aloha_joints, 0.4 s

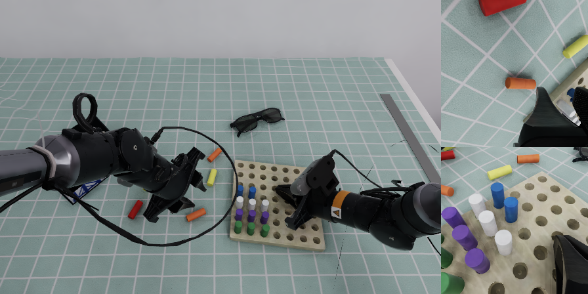R joints 16 109 -28 -37 -46 10, 331 -114 25, 58 60 -55, 71 -70 -1, 0. L joints -32 97 -54 -31 29 -50, 304 71 63, 23 -41 -88, 66 -60 45, 30. Camera 25 32 554, 63 -2 -78, -2 -100 2
[-0.558, 1.697, -0.941, -0.543, 0.500, -0.867, 0.30, 0.273, 1.896, -0.487, -0.638, -0.811, 0.172, 0.00]

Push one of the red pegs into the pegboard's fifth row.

[-0.587, 1.539, -0.700, -0.385, 0.234, -0.680, 0.31, 0.271, 1.893, -0.494, -0.658, -0.777, 0.190, 0.00]
